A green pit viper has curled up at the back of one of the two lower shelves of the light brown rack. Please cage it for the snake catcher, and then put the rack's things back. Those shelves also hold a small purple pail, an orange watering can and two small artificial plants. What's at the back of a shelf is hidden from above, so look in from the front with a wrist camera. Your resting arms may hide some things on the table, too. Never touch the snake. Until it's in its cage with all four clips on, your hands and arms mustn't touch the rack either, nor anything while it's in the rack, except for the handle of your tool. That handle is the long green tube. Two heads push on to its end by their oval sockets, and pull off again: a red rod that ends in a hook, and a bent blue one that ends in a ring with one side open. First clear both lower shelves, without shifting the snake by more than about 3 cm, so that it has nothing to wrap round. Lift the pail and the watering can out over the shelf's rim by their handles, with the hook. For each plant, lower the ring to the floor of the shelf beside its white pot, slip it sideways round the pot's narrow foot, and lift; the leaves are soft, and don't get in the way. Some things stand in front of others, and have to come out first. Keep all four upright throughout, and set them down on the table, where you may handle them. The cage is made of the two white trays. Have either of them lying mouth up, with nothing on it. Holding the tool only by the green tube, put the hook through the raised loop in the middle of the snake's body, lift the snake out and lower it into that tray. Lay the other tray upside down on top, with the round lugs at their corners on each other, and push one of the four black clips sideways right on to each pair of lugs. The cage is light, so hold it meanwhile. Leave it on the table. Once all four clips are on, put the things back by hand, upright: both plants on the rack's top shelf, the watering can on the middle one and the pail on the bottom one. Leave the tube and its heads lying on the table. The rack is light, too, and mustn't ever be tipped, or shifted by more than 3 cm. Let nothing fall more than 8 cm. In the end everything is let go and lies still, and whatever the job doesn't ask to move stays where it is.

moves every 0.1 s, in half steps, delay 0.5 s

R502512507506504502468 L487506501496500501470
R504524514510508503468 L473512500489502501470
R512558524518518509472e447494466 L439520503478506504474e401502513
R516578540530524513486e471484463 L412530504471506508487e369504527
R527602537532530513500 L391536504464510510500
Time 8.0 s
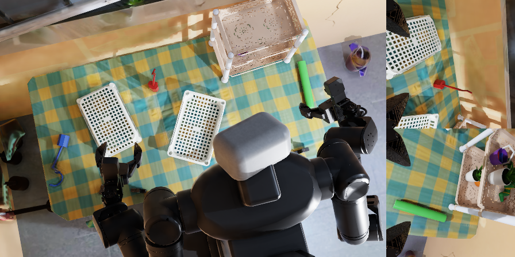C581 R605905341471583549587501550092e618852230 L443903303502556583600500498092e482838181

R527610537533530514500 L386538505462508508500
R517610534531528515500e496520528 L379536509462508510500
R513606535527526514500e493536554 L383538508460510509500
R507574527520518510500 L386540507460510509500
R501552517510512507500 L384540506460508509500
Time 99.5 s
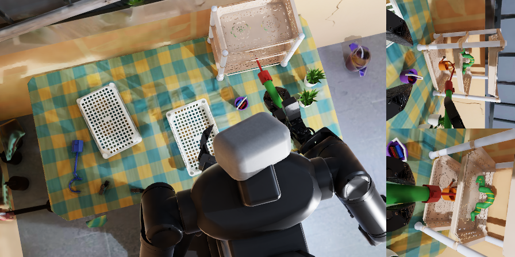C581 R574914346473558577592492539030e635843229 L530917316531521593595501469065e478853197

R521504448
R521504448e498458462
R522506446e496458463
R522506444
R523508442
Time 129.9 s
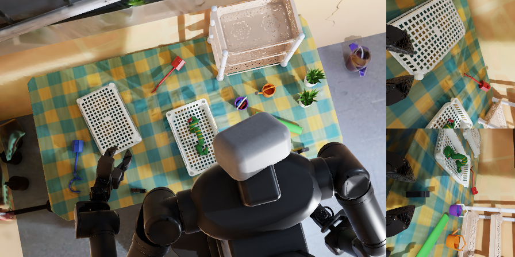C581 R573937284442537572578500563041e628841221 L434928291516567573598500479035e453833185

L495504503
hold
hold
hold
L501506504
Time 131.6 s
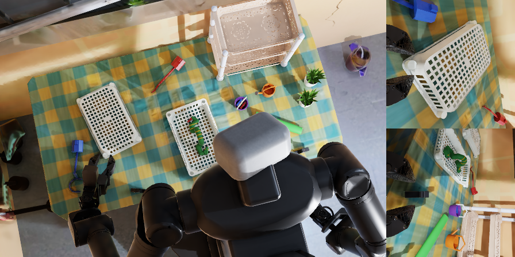C581 R573937284441537572578500563041e630841222 L421946294509565576599500488035e455845195

L501502498498500499483
L501498498
L501496498
L499486498
L496476499
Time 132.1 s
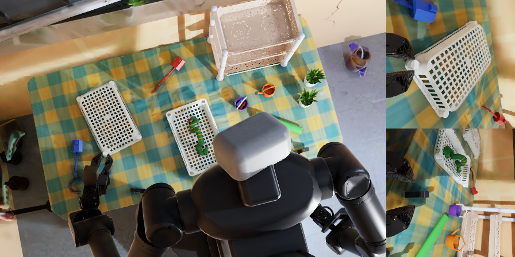C581 R573937284441537572578500563040e630841222 L421946294509564576599501488018e455845195

L494468500
L494468500
L496468499
L496470499
L496478499
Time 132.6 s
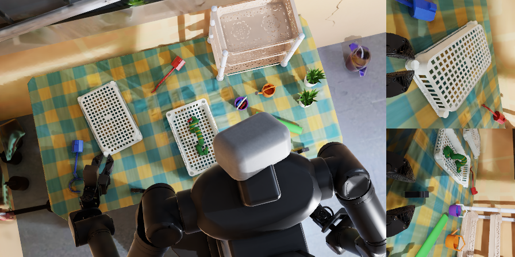C581 R573937284441537572578500563040e630841222 L422944294509565576599500488018e455843194

L496486499
L496492499
L496496501
L496498501
hold
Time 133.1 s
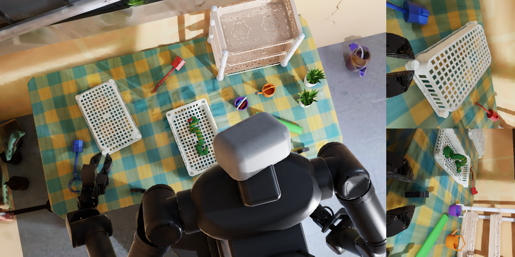C581 R573937284441537572578500563040e630841222 L422938294509565576599500488018e454840191

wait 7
L507496498
L516492494
L534484489
L549480483
L558476479501502498490
L561476478
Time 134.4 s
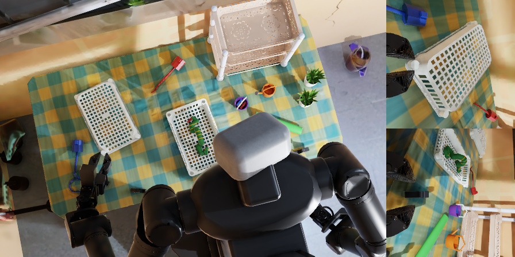C581 R573937284441537572578500563040e630841222 L422937294509565576599501488018e455839189

L561478478500504500490
L562478478
L566482480
L571486479
L575492478501504498490
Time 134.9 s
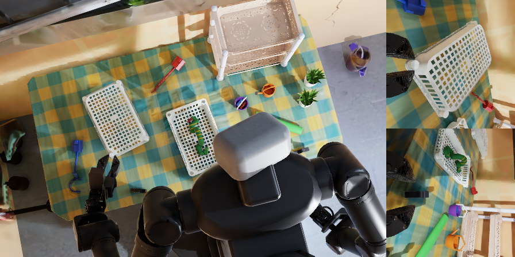C581 R573937284441537572578500563040e630841222 L434931289510564576599500487018e460833182

L577494479
L579498477
L583498478501502498490
L585500479
L583500478499504498490
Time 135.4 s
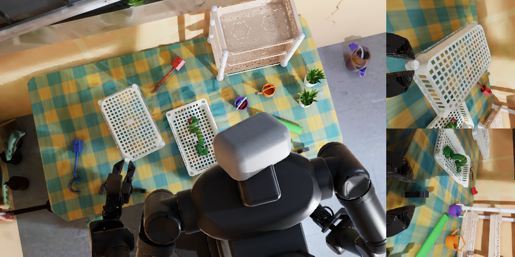C581 R573937284441537572578500563040e630841222 L448927285511564576599501485018e466828176

L583498480e507478490
L580496483501504498490e500480492
L584498485
L581500486
L579498492501502498490
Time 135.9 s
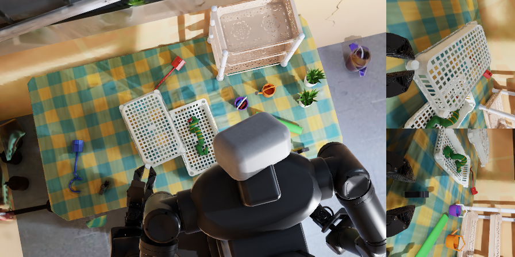C581 R573937284441537572578500563040e630841222 L469927279512564576599501483018e474823172

L576498495e498498499
L573498498501504496490e491502502
L578500497501506496490
L560508501
L548514499
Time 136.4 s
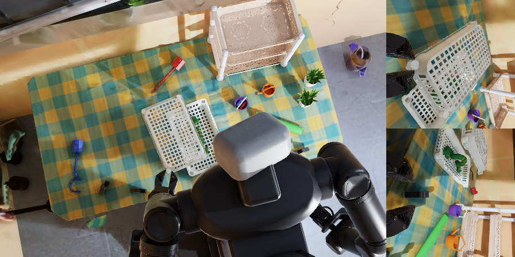C581 R573937284441537572578500563040e630841222 L485927276514564575598501481018e476820171

L527524501e487522511
L514530502e477528514
L508524502
L508516502
L504506501
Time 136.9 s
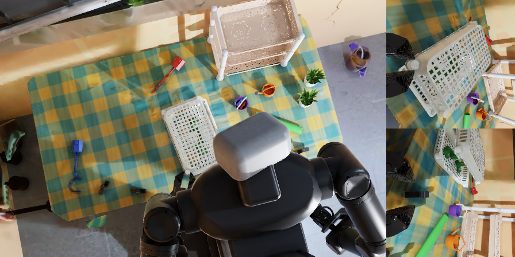C581 R573937284441537572578500563040e630841222 L500929275516564575598500480018e477822171

hold
L503498503
L503498503
hold
L503498503
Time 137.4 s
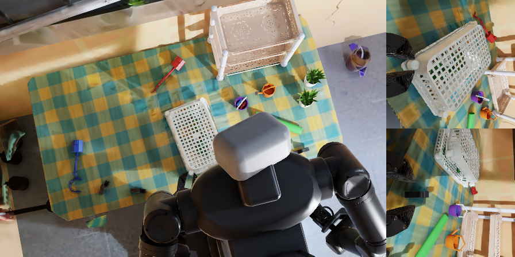C581 R573937284441537572578500563040e630841222 L501934275516564575598500479018e476826173

L503498503
L503498503
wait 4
L501504498499502502490
L502506499
L502510499
L502514499498502501490
L501514498e485510508
L501512498e483510508
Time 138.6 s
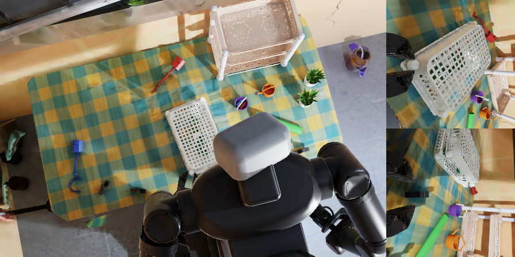C581 R573937284441537572578500563040e630841222 L502933276516564575598500479018e476826173

L501510498
L501508498
L501504498
hold
hold
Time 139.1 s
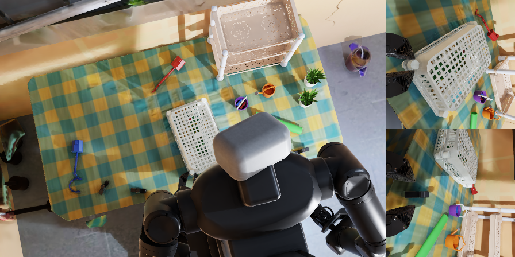C581 R573937284441537572578500563040e630841222 L502936276517564575598501478018e475828174

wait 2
L499500498
L499498498
L499496498
L498492499
L498494499
L496498499500498500490
L496504499
L498506499
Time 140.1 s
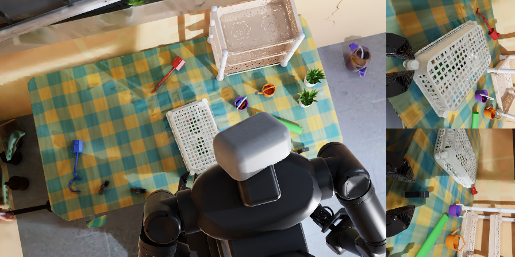C581 R573937284441537572578500563040e630841222 L503936275517565575597500478018e474828175

L498506499
hold
Le491504504
Le491502504
hold
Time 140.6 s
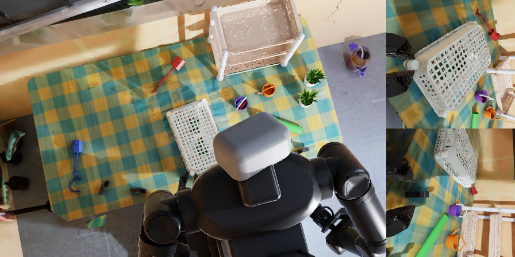C581 R573937284441537572578500563040e630841222 L502937275516565575598500478018e474828175

hold
hold
hold
R499506504 L500500500500500500515
R496510505 L500500500500500500515
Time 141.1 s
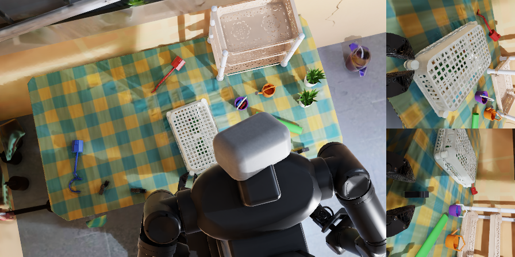C581 R573937284441537572578500563040e629842223 L502937275516564575598500479018e473828175

R488520513 L500500500500500500513
R480526517 L500500500500500500506
R479530521 L499490498
R479532521 L499482496
R483524516 L497462489
R488514511e497518524 L494446484
R495506503500500500460e507510519 L498438508499502502518
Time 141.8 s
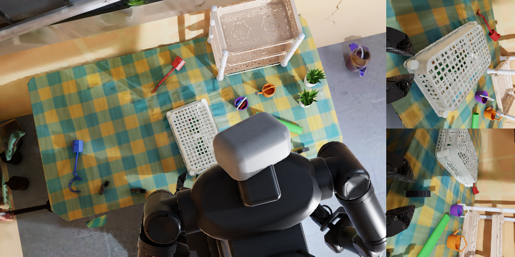C581 R572941286442537572578500563040e628844225 L502937275516564575598500478031e473827175

R496502499500498500460 L503440534498506501518
R497502497500498500470 L508442581498508501514
R498502499500500500488 L510450611496510501506
R500502500500500500488 L513464637499512502500
R500502500500500500488 L513482641499512502500
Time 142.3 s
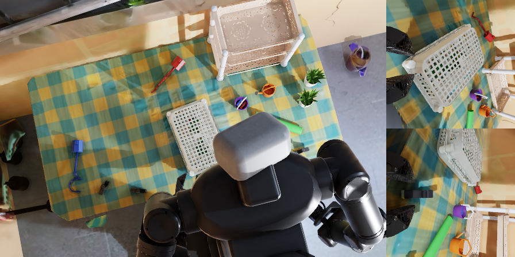C581 R569945290442537573578500562031e625849229 L502928274516565574598500478035e471824173

R498490499 L514506631500512500500
R498476499 L514518625500510500500
R494454500497494495490e561444476 L508540579498506501500
R488442499493488490490e581422473 L506542545
R460444495487472480490 L503540511
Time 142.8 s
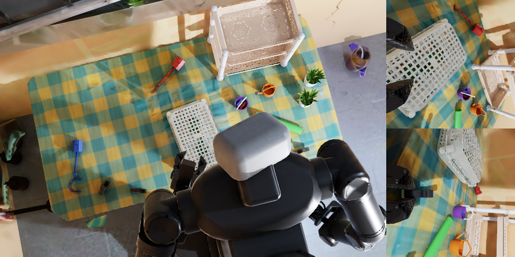C581 R569945289441537572578500563013e628847229 L505921301523570567594500467049e470837183

R445460490480458467490 L502528501
R441460502481454465490 L502514501
R457466504487472480490 L502508499
R453468505488470478490 L501510496
R450488492480460467490 L499510496
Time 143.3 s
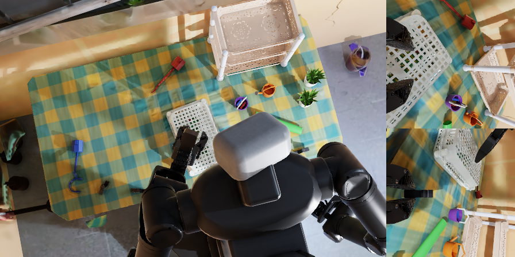C581 R566939288439549563570497571013e638838227 L506929315525571566593501464049e470852196

R451470513489470480490 L500510494
R446470514488468478490 L500508494
R457500498483466472490 L500508494
R446500516491472481490 L500508494e489498501
R465512513498486493490 L500508494e489498501
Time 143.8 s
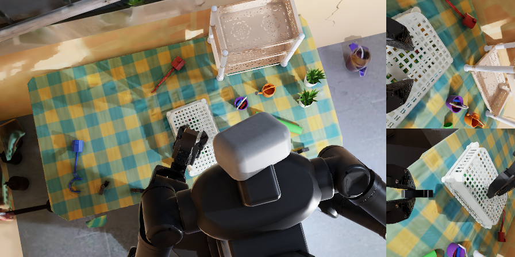C581 R556936285442576529540496592014e649831232 L506930316525570566593501464050e471852197

R479518507 L498510491
R501518498 L498510491
R500506500 L498510491
L498508491
L498508491
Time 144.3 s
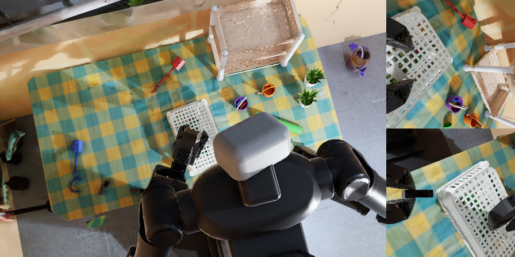C581 R546936286452587509518500598014e644844244 L507930316525570567593500464050e470853198

L498508493
L498508493
L498508491
L498508491
L498508493
L498508493
L498508491
L498508491
L498508493
R498500501 L498508493
R493502502 L498508491
R484502504 L498508491
R480502505 L498508493
R482506503 L498508493
R489510501 L498508491
R494512500500498506490 L498508491
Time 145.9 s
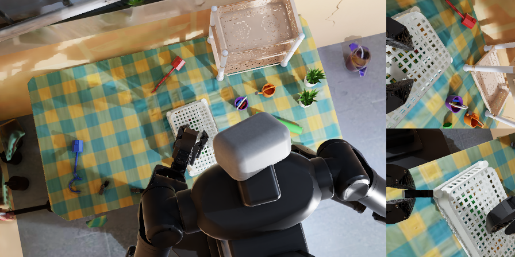C581 R546937286452587509518500598014e643846245 L507930316526570567593500464050e469853198

R496512501501500511490 L498508493
R506514502502500515490 L498508491
R506512502503500518490 L498508491
R508512502503502518490 L500508492
R508512502503502518490 L500508492
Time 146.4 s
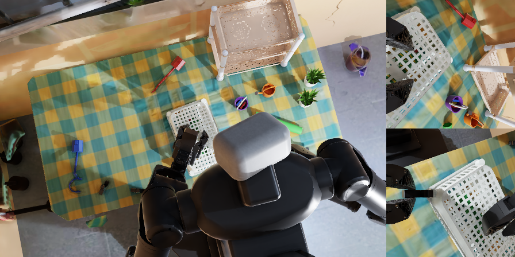C581 R541939287448585509518500598014e641847245 L507930316525570567593501464050e469853198

R504508501502500513490 L500508492
R501506502502500507490 L500508492
R499504502 L500508492
R499504502501500502490 L500508494
R501504502 L500508494
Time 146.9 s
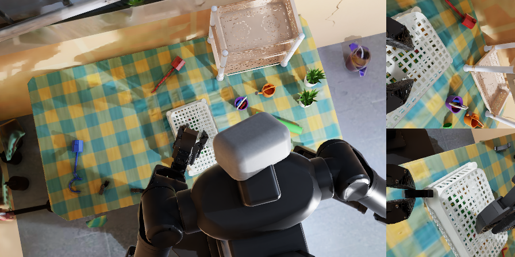C581 R539940287434574511518501598014e644844244 L506930316525570567593501464050e469853198

R501502502 L500506494
R503502503 L500506494
R503502503 L500506494
R503502503 L500506494
R503502503 L500506494
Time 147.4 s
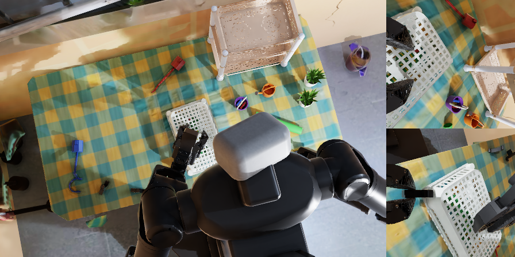C581 R539940287431572512517500598014e645843244 L506930316525570567593501464050e469853198

R503502503 L500506494
R503502503 L500506494
R503502503 L500506494
R503502503 L500506494
R503502503 L500506494
R503502503 L500506494
R503502503 L500506494
R503502503500500500523 L500506494
R503502503500500500523 L500506494
R503502503500500500520 L500506494
R499500502500500500508 L500506494
R504488501 L500506494
R506474500 L500506494
R515452500499500498500 L500506494
R524438503495502494500 L500506494
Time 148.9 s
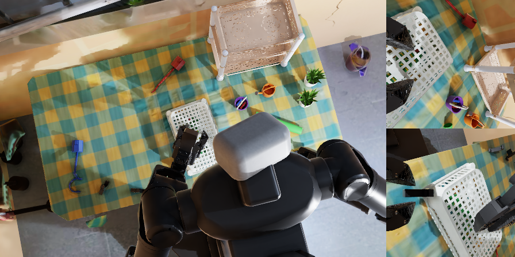C581 R539941287431572512518501598034e645843244 L506930316525570567593501464050e469853198

R541452522483508480505 L500506494
R557476539473512465505 L500506494
R556488564472514461500 L500506494
R527488551484510477500 L500506494
R531496557479510471500 L500506494
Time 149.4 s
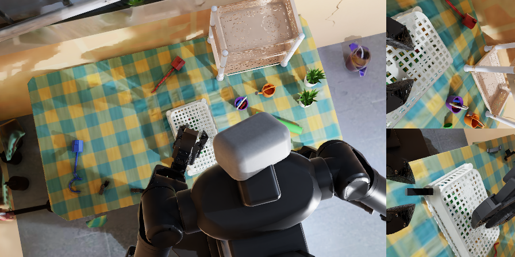C581 R544933288436577510520504598036e646843247 L506930316525570567593501464050e469853198

R566510546467508461500 L500506494
R574506575476504466500 L500506494
R544502550488502476500 L500506494
R563502518503484488500e488508447 L500506494
R594500492506464495500e528476404 L500506494
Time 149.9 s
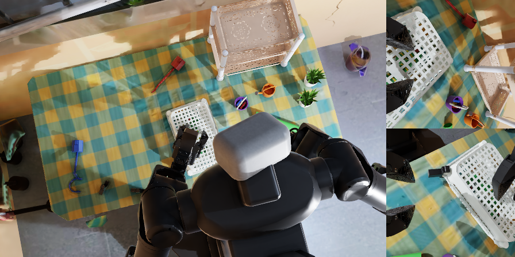C581 R559934294463593494533520592039e643848256 L506930316525570567593501464050e469853198

R634502468512444503500e581422371 L500506494
R624504459510452501500e579418398 L500506494
R634504460513452504500e594384421 L500506494
R582498476510470507500 L500506494
R596498478512468508500 L500506494
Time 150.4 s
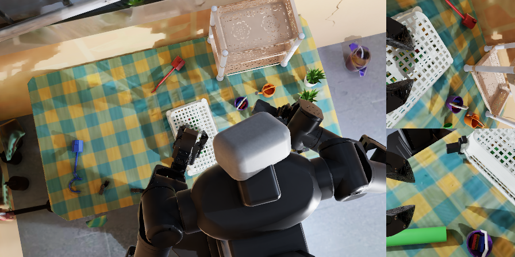C581 R573934307474596487527520594039e644847265 L506930316525570567593501464050e469853198

R598498476516454515500 L500506494
R593502479511470505500 L500506494
R565504483504484501500 L500506494
R541500489507482506500 L500506494
R533502495504488501500 L500506494
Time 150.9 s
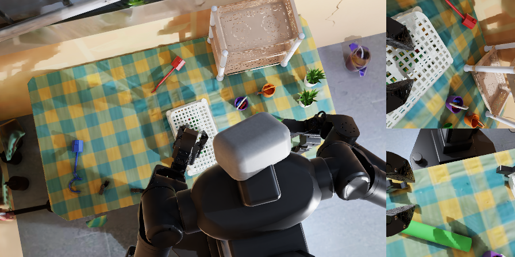C581 R593934301470595489492508599039e657831251 L506930316525570567593501464050e469853198

R518502495 L500506494
L500506494
L500506494
L500506494
L500506494
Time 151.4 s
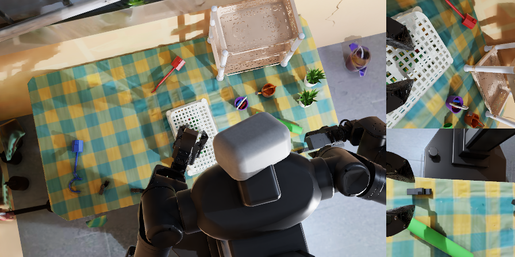C581 R608934298467594490472500596039e665816250 L506930316525570567593501464050e469853198

L500506494
L500506494
L500506494
L500506494
L500506494
L500506494
L500506494
R498506499 L500506494
R496512499 L500506494
R492530498 L500506494
R490542499 L500506494
R488548499 L500506494
R488548499 L500506494
R488534499 L500506494
R490522499 L500506494
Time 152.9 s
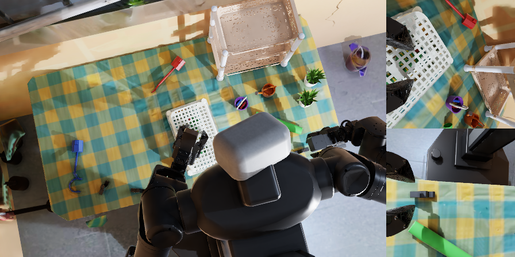C581 R608937298468594490471500596039e664817251 L506930316525570567593501464050e469853198

R493510502502500501460 L500506494
R496504501500500500460 L500506494
R496500501499500502470 L500506494
R498500499499502502488 L500506494
R500502500500502500488 L500506494
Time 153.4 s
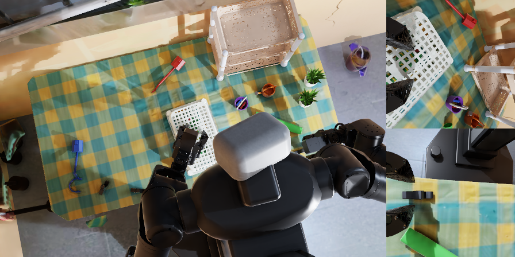C581 R606946297468594490471501596039e662823253 L506930316525570567593501464050e469853198

R499500502500500500488 L500506494
R498488501 L500506494
R498474499 L500506494
R490442499507498506490 L500506494
R482416497509496513490 L500506494
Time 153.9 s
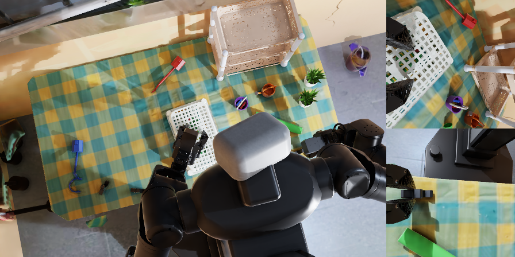C581 R606947297468594490471501596013e663823253 L506930316525570567593501464050e469853198

R464406496514492523490 L500506494
R454408499523488529490 L500506494
R450436508520488516490 L500506494
R450464523516490503490 L500506494
R431480538514488496490 L500506494
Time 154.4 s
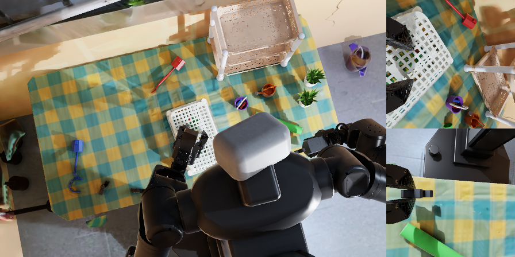C581 R603934297461592493468494595013e664817251 L506930316525570567593501464050e469853198

R429494544512486489490 L500506494
R422496548510484486490 L500506494
R422500548511484484490 L500506494
R417500551513484485490 L500506494
R417500551512486487490 L500506494
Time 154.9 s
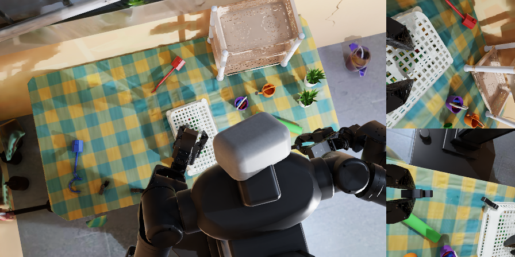C581 R592923301456590502460479589013e665813249 L506930316525570567593501464050e469853198

R414500552512486487490 L500506494
R420504552511486484490 L500506494
R420504554511488484490 L500506494
R422504554511488484490 L500506494
R422504553511486484490 L500506494
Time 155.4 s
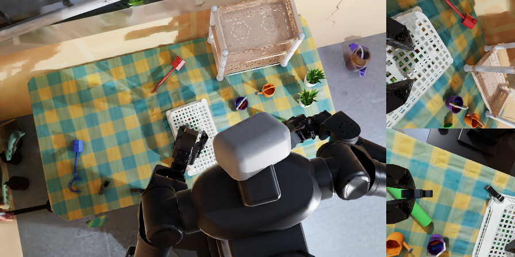C581 R576924313471596506445479581014e659830263 L506930316525570567593501464050e469853198

R425506551511486484490 L500506494
R425506551511486484490 L500506494
R427506552511486482490 L500506494
R427504552511488482490 L500506494
R427504552511488482490 L500506494
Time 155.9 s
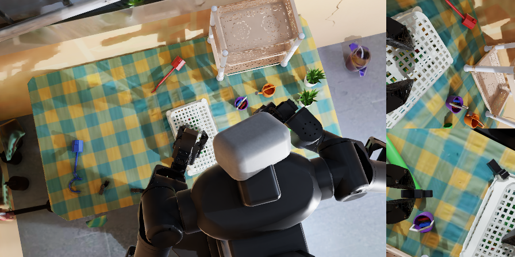C581 R557926327489599513432483571014e637853274 L506930316525570567593501464050e469853198

R427506552511486482490 L500506494
R429506552509486482490 L500506494
R431504551509486482490 L500506494
R431502553512486481490 L500506494
R434508548511488482490 L500506494
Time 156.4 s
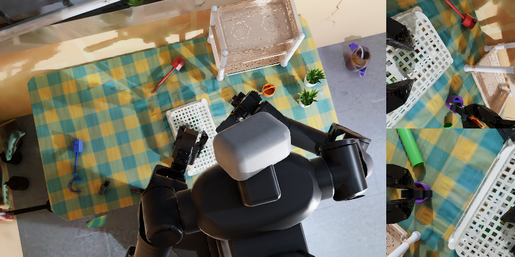C581 R542928339502598521423488563014e616861286 L506930316525570567593501464050e469853198

R437510544509488484490e417474551 L500506494
R460522530505492489490e445478538 L500506494
R479528521506494495490 L500506494
R494528505 L500506494
R496518499 L500506494
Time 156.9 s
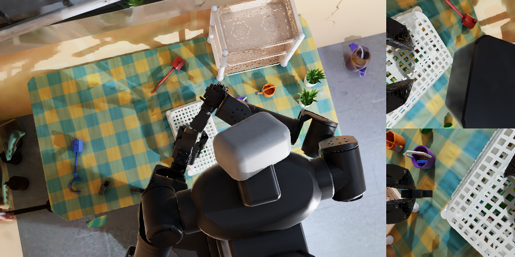C581 R526931351515594530415497552014e595861296 L506930316525570567593501464050e469853198

R494508498 L500506494
R495502496e497494510 L500506494
R494500498e497494510 L500506494
R497498503 L500506494
R497498503 L500506494
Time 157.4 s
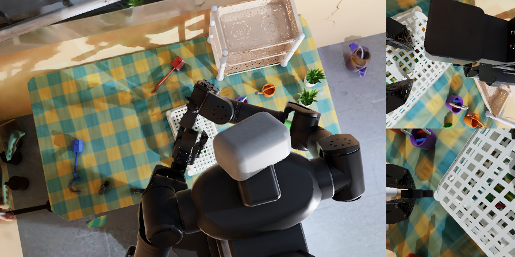C581 R521936356519592534413500549014e586858301 L506930316525570567593501464050e469853198

L500506494
R496498501 L500506494
R496498501 L500506494
L500506494
L500506494
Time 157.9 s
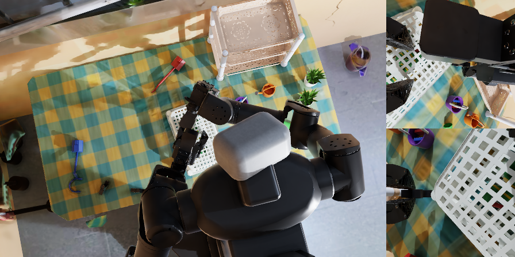C581 R520937355519592534413500549014e585858302 L506930316525570567593501464050e469853198

L500506494
L500506494
L500506494
L500506494
L500506494
L500506494
R499500498 L500506494
R497502495 L500506494
R494502486 L500506494
R492504479 L500506494
R493508481e494496507 L500506494
R496512486e496492513 L500506494
R501512498495500503490 L500506494
R502514499488500505490 L500506494
R504512501481500509490 L500506494
R502512499476500512490 L500506494
R504510499476502512490 L500506494
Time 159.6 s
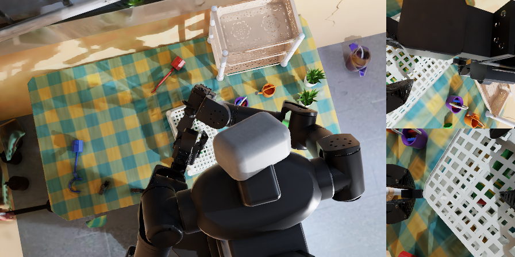C581 R518938352518592534413499549014e585857302 L506930316525570567593501464050e469853198

R505510497478502512490e519486526 L500506494
R504506495485502508490e516486523 L500506494
R504502495491500504490 L500506494
R500502492493500502490 L500506494
R502502494 L500506494
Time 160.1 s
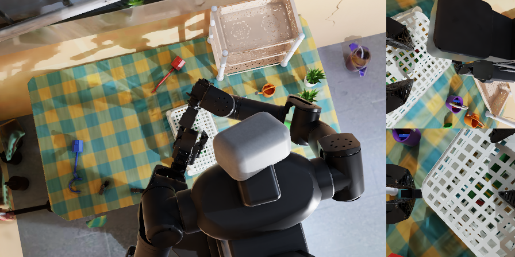C581 R517941350509598517412500548014e587856306 L506930316525570567593501464050e469853198

R501502496 L500506494
R501502496 L500506494
R501502496 L500506494
R501502496 L500506494
R501502496 L500506494
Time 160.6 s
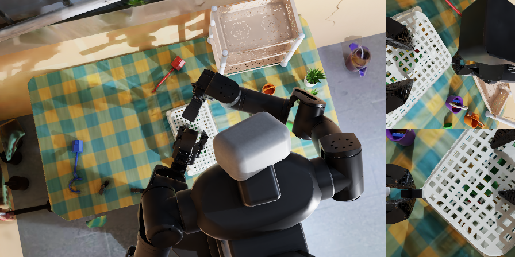C581 R516941350505600509413500549014e589854309 L506930316525570567593501464050e469852198

R501502496 L500506494
R501502496 L500506494
R501502496 L500506494
R501502496 L500506494
R501502496 L500506494
R501502496 L500506494
L500506494
L500506494
R501502498498498499523 L500494494
R501502498498498499523 L500482494
R501498502500500500520 L486454483500510500490
R498494508502502501508 L473424480502518501490
R499482512 L436430461503532503492
R502470515e514486523 L419446443504546501500
R501438517501502504500e528480531 L394478428502552507500
R505414520500502506500 L393494423502554507500
R487402486487510517515 L389510416498556506500
